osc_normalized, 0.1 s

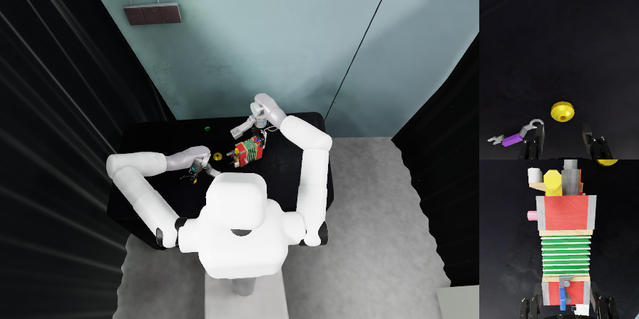R 536 -89 159, 0 0 -100, 88 48 0, 60. L 373 239 58, 8 25 -96, -95 32 0, 53. Camera -193 4 1278, 48 0 -88, 0 -100 0

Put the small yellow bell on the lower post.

[0.000, 0.000, 0.000, 0.000, 0.000, 0.000, 0.46, 0.005, 0.009, -0.037, 0.000, 0.000, 0.000, -0.48]
